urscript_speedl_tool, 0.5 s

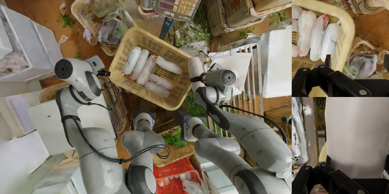R 386 902 -25, 0 100 -3, -97 -1 -23, 82. L -277 764 17, 1 100 0, -98 1 20, 87. Camera 1051, 0 98 -18, 100 0 0

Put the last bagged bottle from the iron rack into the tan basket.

speedl(in_tool([-0.139, 0.240, 0.064, 0.02, -0.02, -0.65]), a=5) # right
rq_move(131) # right
speedl(in_tool([0.000, 0.000, 0.000, 0.00, 0.00, 0.00]), a=5) # left
rq_move(0) # left
